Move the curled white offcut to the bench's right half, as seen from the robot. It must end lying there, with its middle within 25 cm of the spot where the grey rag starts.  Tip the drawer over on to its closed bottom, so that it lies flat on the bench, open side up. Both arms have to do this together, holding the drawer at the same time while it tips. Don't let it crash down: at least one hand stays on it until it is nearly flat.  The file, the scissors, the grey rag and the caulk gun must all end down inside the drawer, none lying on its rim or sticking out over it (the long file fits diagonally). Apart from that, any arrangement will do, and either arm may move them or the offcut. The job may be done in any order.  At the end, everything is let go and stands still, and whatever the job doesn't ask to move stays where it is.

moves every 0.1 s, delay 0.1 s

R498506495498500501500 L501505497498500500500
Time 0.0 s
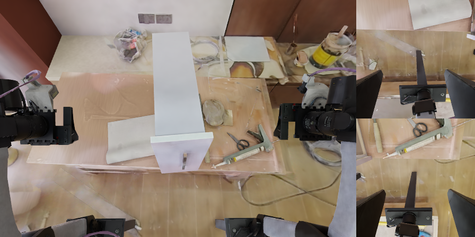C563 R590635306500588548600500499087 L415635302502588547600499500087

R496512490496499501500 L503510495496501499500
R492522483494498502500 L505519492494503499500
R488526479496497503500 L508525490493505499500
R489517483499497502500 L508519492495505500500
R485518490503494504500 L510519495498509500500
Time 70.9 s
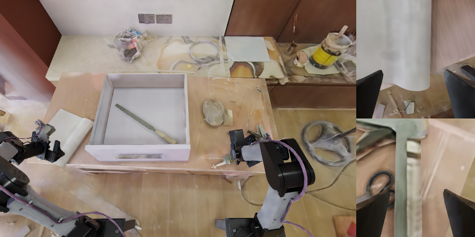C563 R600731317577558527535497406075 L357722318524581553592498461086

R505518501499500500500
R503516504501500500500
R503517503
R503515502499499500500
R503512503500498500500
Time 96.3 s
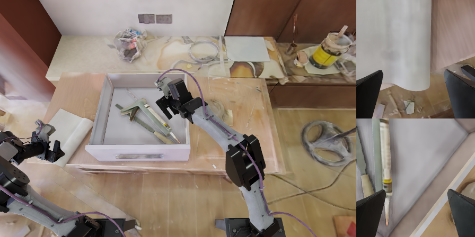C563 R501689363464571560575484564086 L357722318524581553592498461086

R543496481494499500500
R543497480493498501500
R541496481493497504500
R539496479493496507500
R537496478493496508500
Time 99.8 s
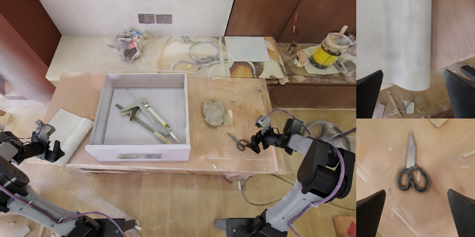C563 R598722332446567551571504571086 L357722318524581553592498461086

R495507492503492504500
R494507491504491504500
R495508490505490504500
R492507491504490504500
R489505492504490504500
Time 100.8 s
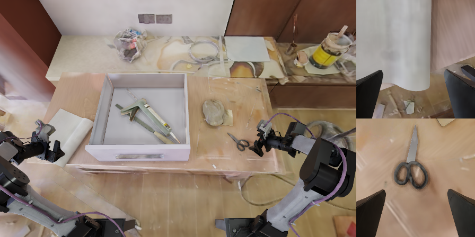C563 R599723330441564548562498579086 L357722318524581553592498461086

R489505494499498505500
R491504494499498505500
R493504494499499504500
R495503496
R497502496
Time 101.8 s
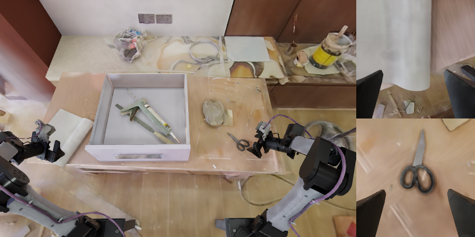C563 R596724329436561547560501580086 L357722318524581553592498461086

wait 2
R499504498499500500500
R497507497498500501500
R492516494495499502500
R488523493494499502500
R487529496495499502500
R488530500497499501500
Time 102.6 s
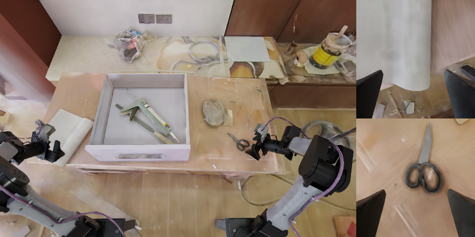C563 R595730326435562544560506580086 L357722318524581553592498461086

R489522501497499501500
R492518503498500500500
R495514508
R496514508500501499500
R496510506
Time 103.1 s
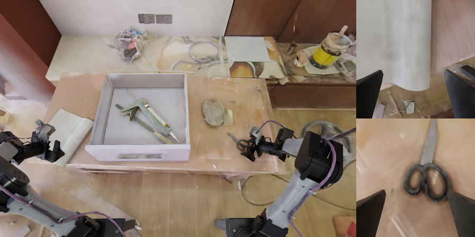C563 R593739327434561544559506580086 L357722318524581553592498461086

R497508507500501498500
R498508507
R498508507500501498500
R498507506
R499505507500501498500
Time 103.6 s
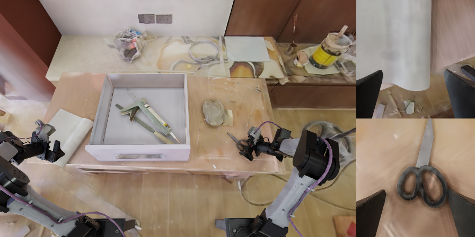C563 R593741330435561546560503580086 L357722318524581553592498461086

R499506507500501498500
R499506507
R499505505
R499505504
R499505504
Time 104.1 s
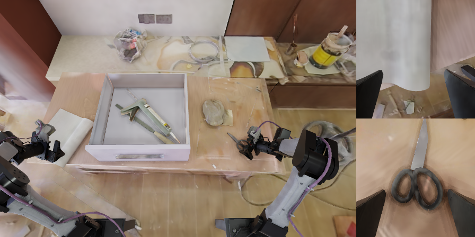C563 R593741331436560548560501580086 L357722318524581553592498461086

R499505504
R499505504
R499505504
R499505503
R500505500
R501505500
R501505499
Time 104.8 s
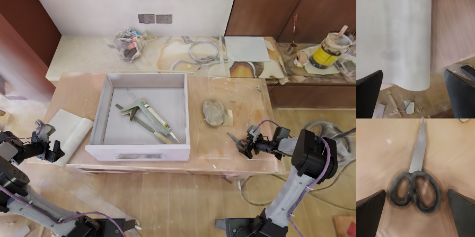C563 R592741332436560547560501580086 L357722318524581553592498461086

R501505499
R501504498
R501504498
R501504498
R500504498
R500504498
R501504497
R501504497499501499460
R500504497499501499460
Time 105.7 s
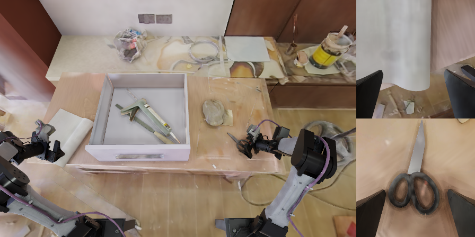C563 R593741334437561548561499580069 L357722318524581553592498461086

R499503495498501500460
R498503493498500500460
R498503494498500500460
R498503494498500500460
R499499496499500499490
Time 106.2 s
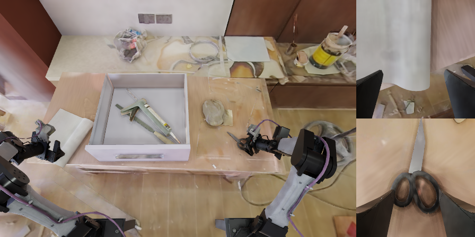C563 R593741334437561549561500579061 L357722318524581553592498461086

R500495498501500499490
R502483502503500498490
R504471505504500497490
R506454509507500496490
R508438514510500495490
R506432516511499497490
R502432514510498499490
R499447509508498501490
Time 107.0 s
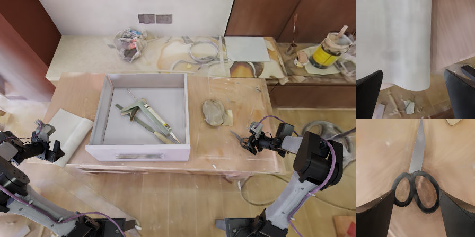C563 R594731332440565547562501578061 L357722318524581553592498461086

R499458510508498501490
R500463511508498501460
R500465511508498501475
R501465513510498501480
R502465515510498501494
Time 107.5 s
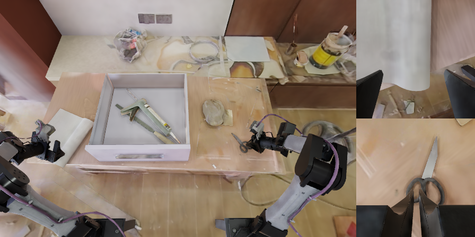C563 R592728328438566543562508578000 L357722318524581553592498461086

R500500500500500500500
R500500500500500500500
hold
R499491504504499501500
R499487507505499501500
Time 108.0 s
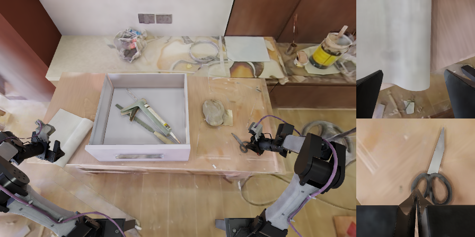C563 R592731326440569539563512577000 L357722318524581553592498461086

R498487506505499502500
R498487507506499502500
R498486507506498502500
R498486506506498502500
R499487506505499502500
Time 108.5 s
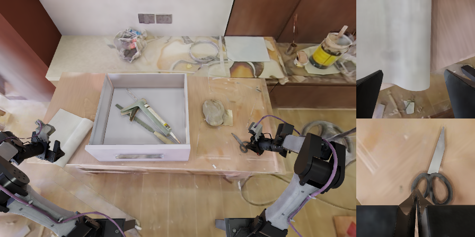C563 R592731326439569539563512577000 L357722318524581553592498461086

R500488506505499501500
R502489505504499500500
R502492504503499499500
R502495503
R502498502
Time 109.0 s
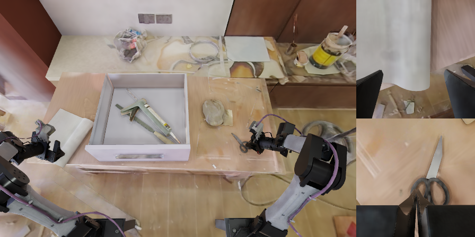C563 R591728328438566541562510578000 L357722318524581553592498461086

R501500501
hold
R502497502501500499540
R503493504502500499540
R504487505503500498540
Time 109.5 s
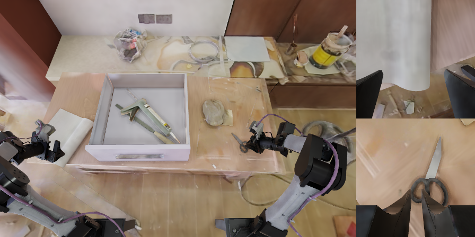C563 R592728328438566542562509578039 L357722318524581553592498461086

R504482506504501498540
R506481504502502496540
R507483500500503496522
R510493494496504494505
R513501491493506492500
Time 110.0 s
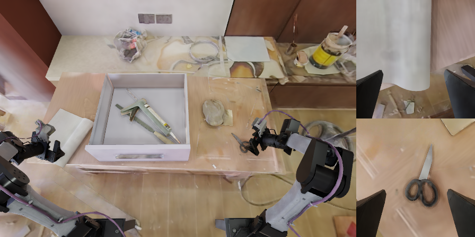C563 R593719330441567545562502578086 L357722318524581553592498461086

R512506490492506493500
R512508490492506493500
R512510491493506494500
R512510492493506493500
R511509491493506494500
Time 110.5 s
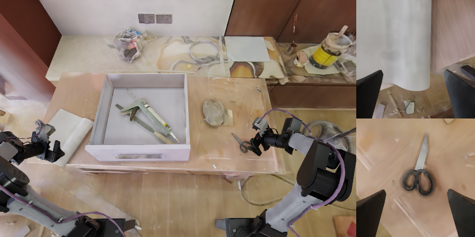C563 R597720329448573544565500576086 L357722318524581553592498461086

R510508491493506495500
R509508492494506495500
R507507493495505497500
R505506493495504498500
R503506494496503499500
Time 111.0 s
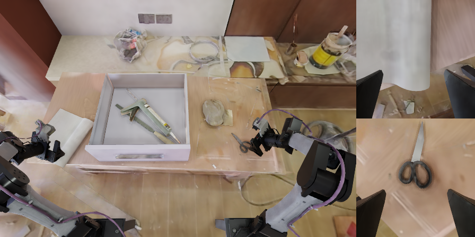C563 R599721328453577543567500574086 L357722318524581553592498461086

R503505494497503499500
R502505495497503499500
R502505495497503499500
R502505495497503499500
R501503497
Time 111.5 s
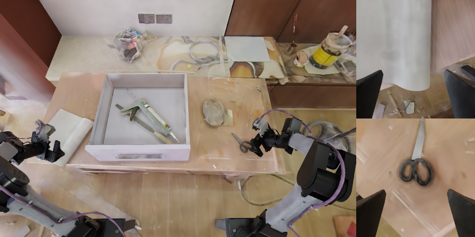C563 R599722327454579542568501573086 L357722318524581553592498461086

R501502499
hold
hold
hold
hold
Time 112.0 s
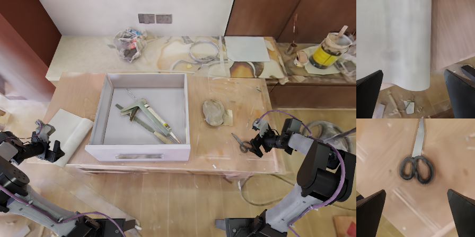C563 R600722326455579542569501572086 L357722318524581553592498461086

R498504498499499501500
R496508496498499502500
R492518493496499503500
R489528490494498504500
R487539491493499504500
R486545491493499504500
R487536491493499504500
R489531495495499503500
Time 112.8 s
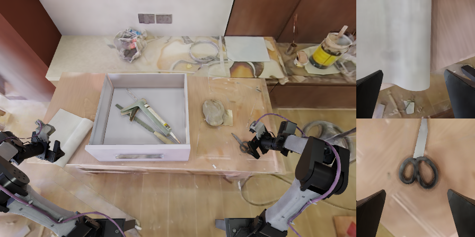C563 R598732325454580539569504572086 L357722318524581553592498461086

R493527500
R493527500498499502500
R493522498497499502500
R494518500498499501500
R494517501499499501500
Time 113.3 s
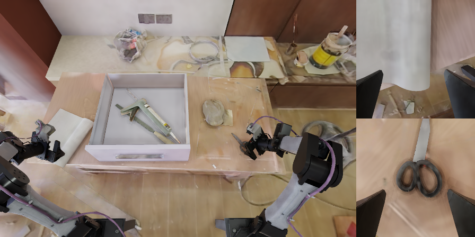C563 R598737327455579541569503572086 L357722318524581553592498461086

R494519501
R494519498497500502500
R495517499498500501500
R496515502
R495514500498500501500
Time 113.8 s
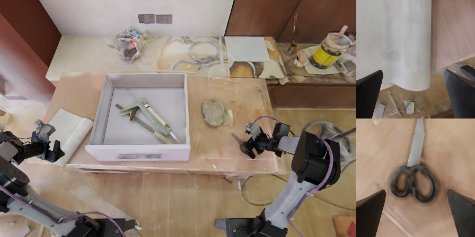C563 R598738330456578544570500572086 L357722318524581553592498461086

R496514499
R496513499
R496513498
R496512498
R496512499
R496512499
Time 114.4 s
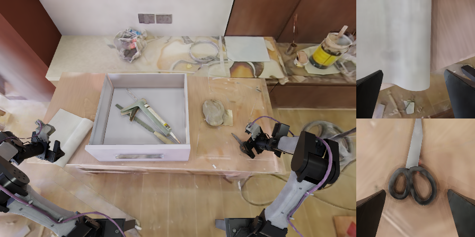C563 R598740329455579543570501571086 L357722318524581553592498461086

R497509500
R500503503
R500502502
R500502501
hold
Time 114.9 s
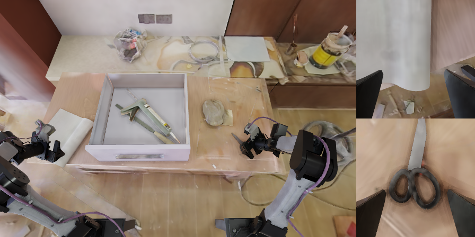C563 R597742329455579542570502572086 L357722318524581553592498461086

hold
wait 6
R499501499500500500460
R499501499500500500460
R499501497499500501460
R499501497499500501460
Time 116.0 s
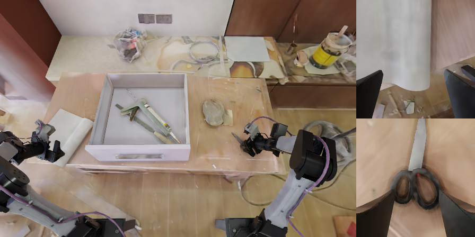C563 R597742330455579543570501572061 L357722318524581553592498461086

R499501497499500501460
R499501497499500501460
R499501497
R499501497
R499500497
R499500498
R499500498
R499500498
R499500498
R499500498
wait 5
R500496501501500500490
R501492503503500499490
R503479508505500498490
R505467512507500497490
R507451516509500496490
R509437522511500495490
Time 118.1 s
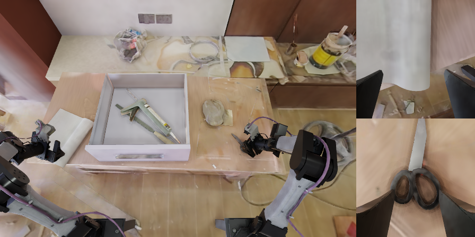C563 R597740329454579541570503572060 L357722318524581553592498461086

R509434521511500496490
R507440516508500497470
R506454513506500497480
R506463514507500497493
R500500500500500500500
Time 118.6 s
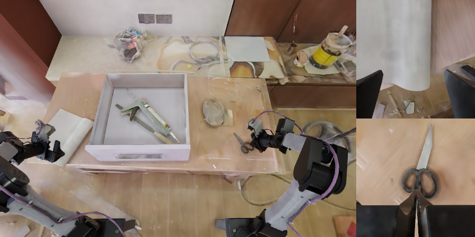C563 R596727328454579540570504572000 L357722318524581553592498461086

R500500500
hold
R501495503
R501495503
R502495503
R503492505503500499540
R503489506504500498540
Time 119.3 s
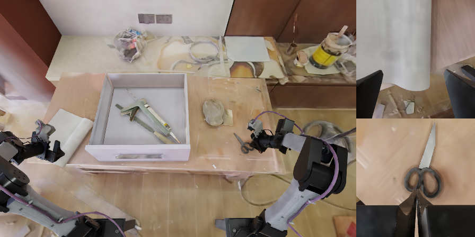C563 R596728327453579539570506572013 L357722318524581553592498461086

R505485503503501498540
R508482499503502499540
R511478497504504498540
R515475498506505497522
R516476500507505496506
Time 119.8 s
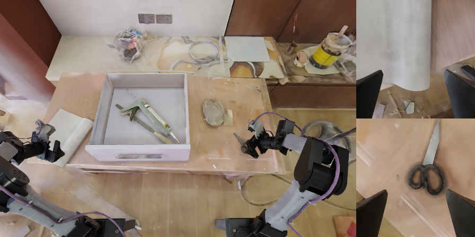C563 R597727324454580539571507570086 L357722318524581553592498461086

R514480501506505496500
R511484502505504497500
R511484507506503496500
R512483511507503495500
R512482511507503496500
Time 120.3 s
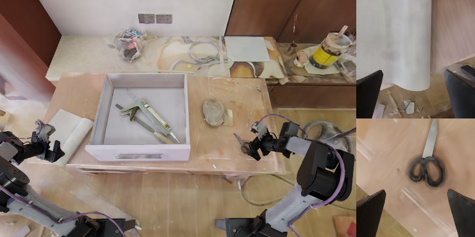C563 R598726323455579541573506568086 L357722318524581553592498461086

R510483509506502496500
R510483508505502496500
R510483508505502496500
R510483508505502496500
R510483508505502496500
R508486507505502497500
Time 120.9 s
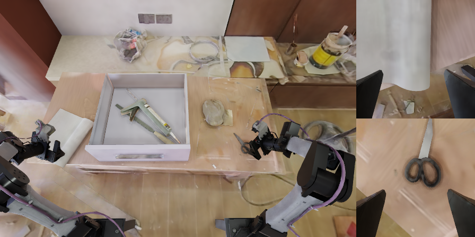C563 R599723324457579544574503568086 L357722318524581553592498461086

R506493504503501498500
R502499501
R501501499
hold
hold
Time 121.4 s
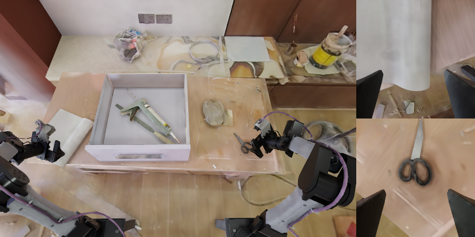C563 R601721326459578546574500567086 L357722318524581553592498461086

R498505497498500500500
R496508495497500501500
R492519492495499502500
R489530489493499504500
R487541490492499504500
R486546490492499504500
R487538491493499503500
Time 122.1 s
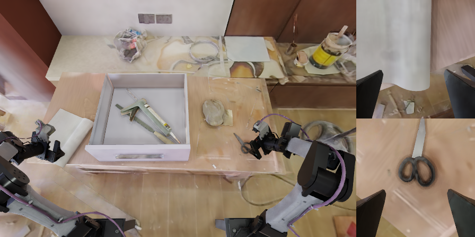C563 R601729324458579544575503566086 L357722318524581553592498461086

R489531496495499502500
R491527500497499501500
R491527500497499501500
R491522498496499502500
R492520499497499502500
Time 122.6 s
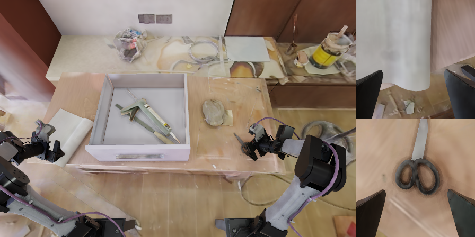C563 R600736325459580544575503566086 L357722318524581553592498461086

R493518502499500501500
R494518504
R492517500
R493517500498499501500
R495514504
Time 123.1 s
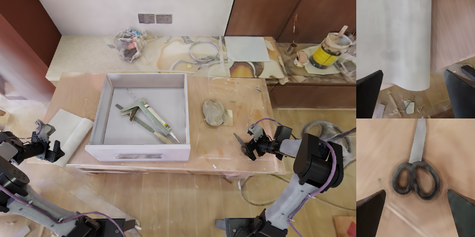C563 R600739327460579546576501565086 L357722318524581553592498461086

R495513504500499500500
R494512503
R493511501
R493512498497499501500
R493512498497499501500
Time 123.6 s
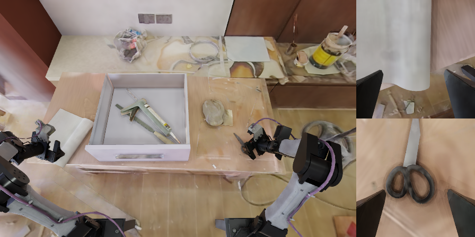C563 R600739328461579548576499565086 L357722318524581553592498461086

R493511498498498501500
R493511498498498502500
R494509499
R497505501
R498501503
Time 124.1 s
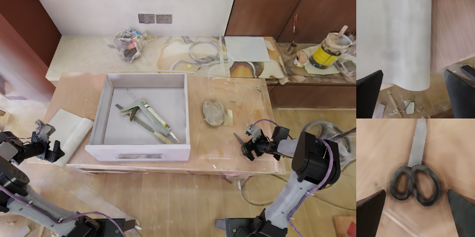C563 R599742327460579545576501565086 L357722318524581553592498461086

R498501502
R499501501
hold
hold
hold
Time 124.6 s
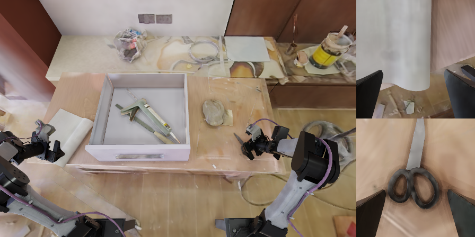C563 R599742328459579546575501566086 L357722318524581553592498461086

hold
R499501499499500500495
R499501499499500500495
R499501499499500500494
R499501498499500500494
R499501498499500500494
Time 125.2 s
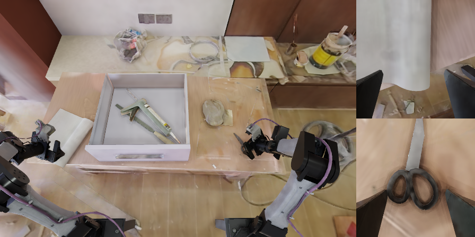C563 R599742329459579546575501566078 L357722318524581553592498461086

R499501498499500500494
R499501498499500500494
R499500498499500500494
R500500498500500500494
R500500499500501500494
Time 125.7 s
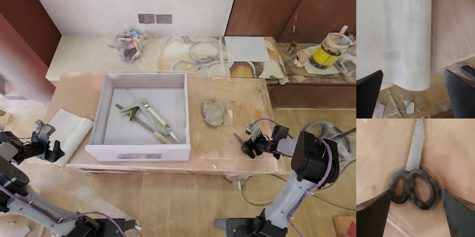C563 R599742329459579546575501566068 L357722318524581553592498461086

R500500498500501500494
R499501497499501500494
R499501497499501500494
R499501497499500500494
R500501497499500500494
